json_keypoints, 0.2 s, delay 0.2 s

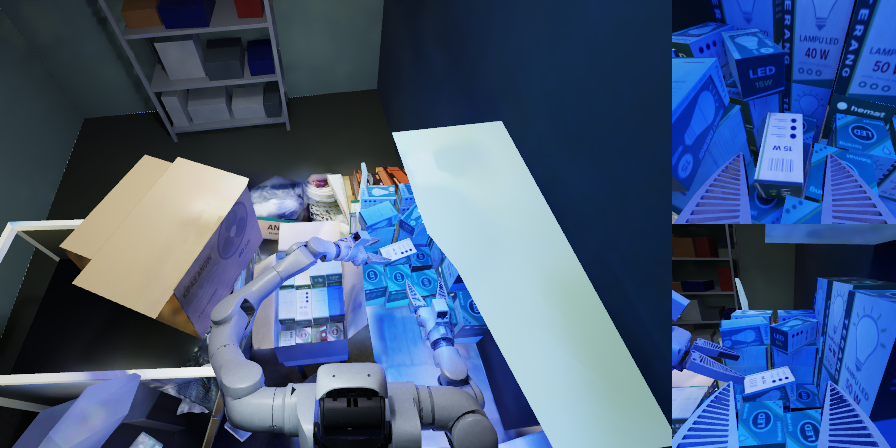R 412 -257 378, 94 4 -34, 4 -100 0, 98. L 594 -138 281, 31 -74 -59, -92 -39 0, 88. Camera -90 15 1524, 55 2 -84, -1 -100 -3
{"right": {"points": [299.5, -261.7, 418.2, 410.0, -198.3, 377.8, 414.8, -315.9, 377.7]}, "left": {"points": [556.8, -49.4, 352.6, 544.9, -159.5, 281.6, 643.9, -117.4, 281.3]}}

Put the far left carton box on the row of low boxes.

{"right": {"points": [299.6, -261.6, 418.3, 410.0, -197.8, 377.9, 414.9, -316.0, 377.8]}, "left": {"points": [503.0, -2.8, 399.9, 503.6, -112.2, 326.5, 597.4, -57.8, 326.4]}}
